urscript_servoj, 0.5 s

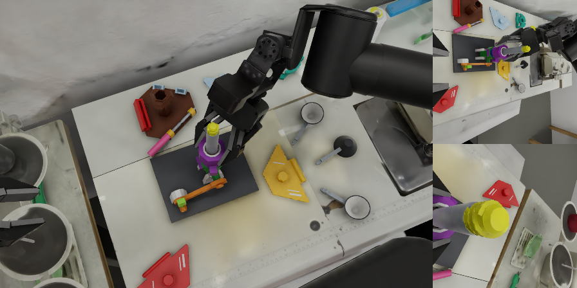R joints -50 -45 63 -106 -17 17 71, 361 -37 150, -31 64 -71, 89 46 3, 46. L joints 43 87 54 -130 51 28 -70, 318 223 334, -6 -71 -70, -100 9 0, 32. Camera 148 47 799, 32 -14 -94, -39 -92 0
servoj([-0.8728, -0.7875, 1.0943, -1.8455, -0.3022, 0.2993, 1.2407]) # right
rq_move(145) # right
servoj([0.7425, 1.5246, 0.9393, -2.2682, 0.8826, 0.4806, -1.2272]) # left
rq_move(178) # left

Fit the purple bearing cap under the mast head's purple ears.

servoj([-0.8653, -0.7836, 1.0986, -1.8341, -0.2950, 0.2870, 1.2338]) # right
rq_move(254) # right
rq_move(175) # left
